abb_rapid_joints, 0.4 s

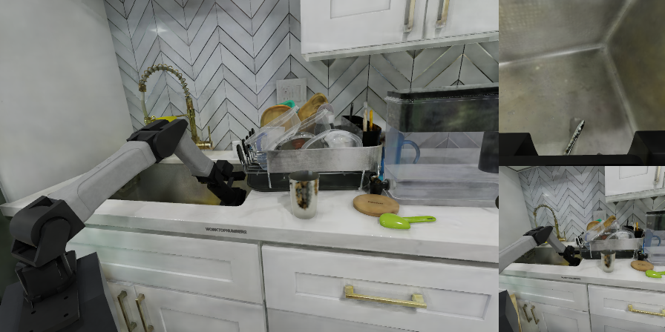R joints 29 163 112 -4 12 -1, 521 242 52, 59 9 -80, 38 -91 18, 33. Camera 99 -477 543, 54 78 -32, 80 -59 -8
MoveAbsJ [28.5,163.2,112.0,-3.9,11.8,-1.2], vmax, fine, tool0;
g_MoveTo 33.2;

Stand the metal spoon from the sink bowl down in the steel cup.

MoveAbsJ [26.8,174.2,132.5,-12.3,11.0,2.5], vmax, fine, tool0;
g_MoveTo 33.9;
